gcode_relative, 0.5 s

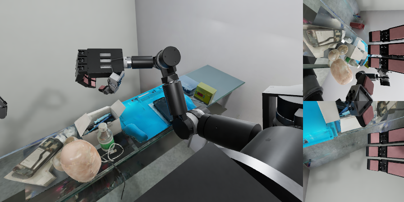R 658 -137 221, -20 75 -63, 94 34 10, 37, tips -22 93 158, -32 129 157, -38 150 133, -36 170 108. L 588 174 282, -59 -78 19, -74 62 26, 40, tips -21 -99 156, -32 -139 155, -37 -159 131, -36 -177 103. Base. Head -36 41. Camera 96 -37 595, 61 -43 -66, -58 -82 0

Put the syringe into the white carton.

M2
